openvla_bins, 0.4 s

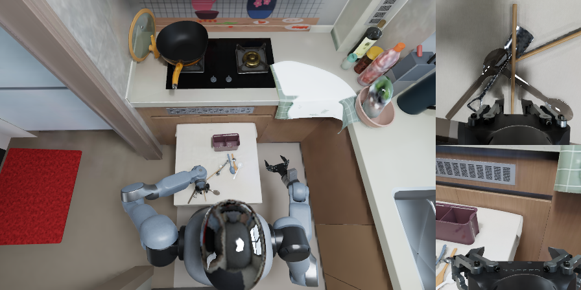R 343 80 1270, -25 -55 80, 96 -27 11, 103. L -94 329 1373, 5 56 83, 97 -22 9, 30. Camera 1416, 1 -35 -94

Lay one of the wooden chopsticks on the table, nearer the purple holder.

128 128 128 128 128 128 255 128 129 130 128 128 128 70
